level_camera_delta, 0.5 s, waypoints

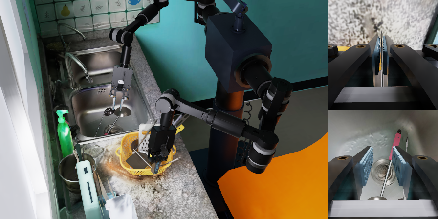R -235 1394 1620, -19 89 -41, -98 -18 7, 27. L -39 1339 1164, -19 96 -19, -85 -26 -46, 4. Camera 1439, 0 66 75, 100 0 0

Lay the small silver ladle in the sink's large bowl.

R535423487499483500502 L499461502500489500496
